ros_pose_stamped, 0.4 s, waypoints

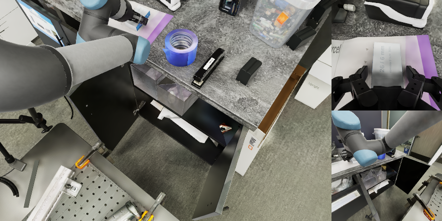R 829 314 26, 60 8 -79, 14 -99 0, 73. Camera 319 -217 713, 35 26 -90, 60 -80 0
pose: {position: {x: 0.8292, y: 0.3143, z: 0.0257}, orientation: {x: -0.945, y: -0.064, z: -0.321, w: 0.022}}
gripper: {position: 0.0729}

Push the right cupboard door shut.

pose: {position: {x: 0.8225, y: 0.3135, z: 0.0462}, orientation: {x: -0.945, y: -0.065, z: -0.320, w: 0.022}}
gripper: {position: 0.0690}
